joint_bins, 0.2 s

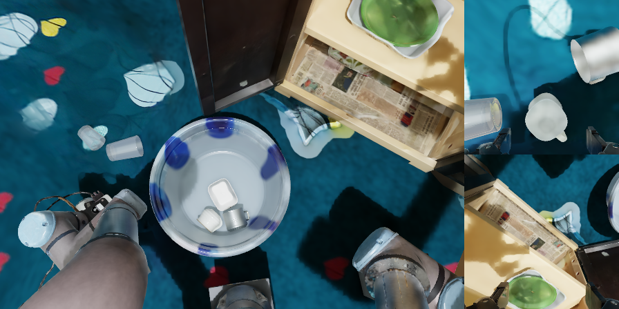R joints 45 -126 110 -93 -70 -42, 376 -274 622, 47 3 -88, -2 100 3, 87. L joints 129 -59 125 -151 -98 122, 289 580 110, 3 -17 -98, 99 15 0, 87. Camera 209 219 1101, 24 -4 -97, -14 -99 0

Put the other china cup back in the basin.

128 128 128 128 128 128 255 126 142 130 112 128 126 254
